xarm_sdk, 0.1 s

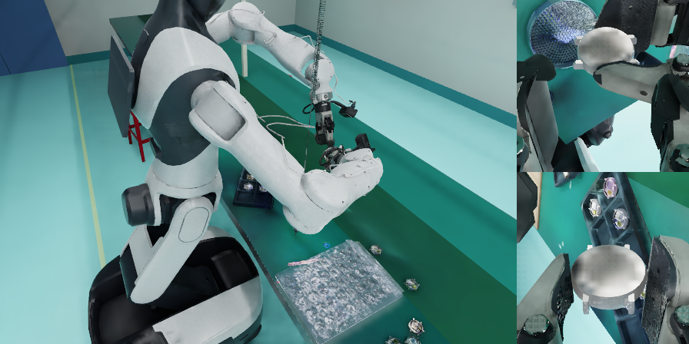R 424 -158 218, 24 86 -45, 20 -50 -84, 37. L 434 -132 264, -4 -46 -89, -24 -86 46, 46. Camera -228 -853 886, 36 69 -62, 88 -47 0
right.set_servo_cartesian([423.9, -157.6, 218.1, -118.2, -17.1, -6.6])
right.set_gripper_position(262)
left.set_servo_cartesian([433.7, -132.4, 264.1, 152.7, -4.2, -13.5])
left.set_gripper_position(328)

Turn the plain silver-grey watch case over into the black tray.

right.set_servo_cartesian([423.9, -157.3, 218.4, -116.8, 5.9, -18.8])
right.set_gripper_position(222)
left.set_servo_cartesian([433.8, -132.5, 264.3, 152.8, -4.3, -13.4])
left.set_gripper_position(334)
